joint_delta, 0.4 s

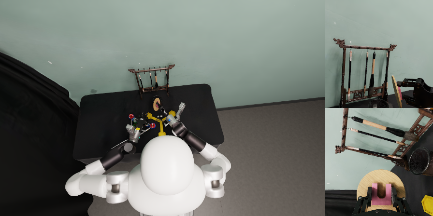R joints 26 27 -47 -108 107 -14 -30, 531 17 229, 85 49 -19, -3 -32 -95, 38. L joints -16 60 56 -122 -48 -17 32, 453 125 242, 93 -38 3, -38 -92 12, 22. Camera 0 -2 1267, 44 0 -90, -5 -100 -2

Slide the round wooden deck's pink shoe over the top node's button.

R482480495498495484544462 L513437502519549502526499
